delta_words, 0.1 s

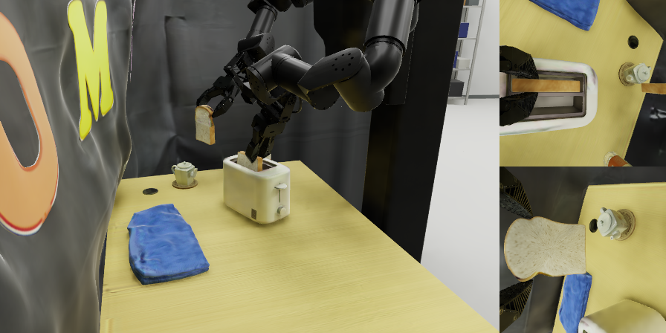R -165 352 1407, -60 64 -49, 63 0 -77, 89. L 17 437 1203, -27 90 33, 78 0 63, 19. Camera 618, 0 36 93, 100 0 0

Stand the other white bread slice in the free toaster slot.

R right 0 close 2 L down 4 near 2 tipaway 0 close 2
